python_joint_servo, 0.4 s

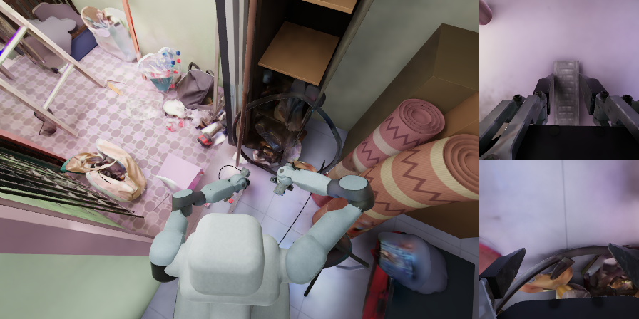R joints 26 45 -101 95 -21 3 -47, 441 -262 177, 14 -6 -99, 42 91 1, 101. L joints 21 -81 54 -54 -82 31 -30, 518 -44 21, 35 -16 -92, -40 -91 0, 32. Camera 16 -29 1499, 41 2 -91, 4 -100 -1
right.servo_j([0.457, 0.782, -1.770, 1.666, -0.373, 0.049, -0.812])
right.gripper.move(0.101)
left.servo_j([0.367, -1.408, 0.937, -0.945, -1.423, 0.548, -0.530])
left.gripper.move(0.032)

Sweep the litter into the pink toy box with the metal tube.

left.servo_j([0.326, -1.307, 0.982, -0.949, -1.418, 0.518, -0.416])
left.gripper.move(0.029)
